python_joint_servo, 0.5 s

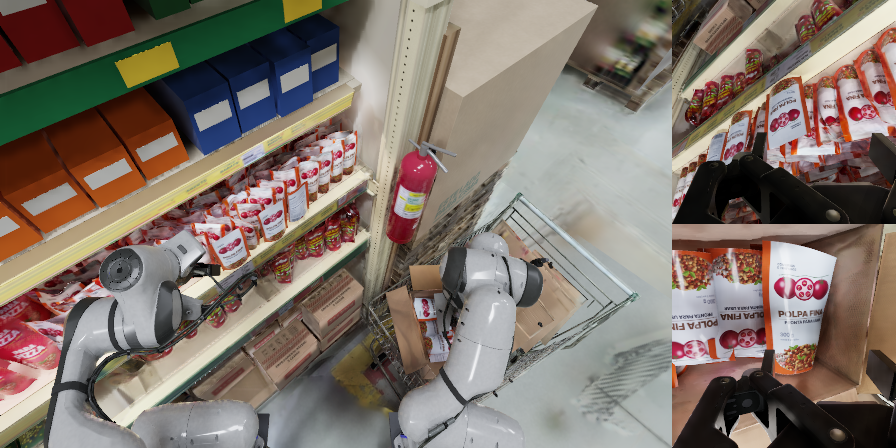R joints -17 54 -3 -115 127 164 -59, 476 -462 -274, 39 7 -92, 91 7 40, 80. L joints 3 -62 7 -160 4 126 7, 349 330 293, 47 1 -88, 3 100 3, 89. Camera -93 -9 1133, 57 -1 -82, -1 -100 1
right.servo_j([-0.291, 0.937, -0.049, -2.004, 2.213, 2.861, -1.036])
right.gripper.move(0.080)
left.servo_j([0.055, -1.089, 0.119, -2.800, 0.068, 2.202, 0.123])
left.gripper.move(0.089)

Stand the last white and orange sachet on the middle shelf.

right.servo_j([-0.246, 1.049, -0.083, -1.903, 2.276, 2.862, -1.080])
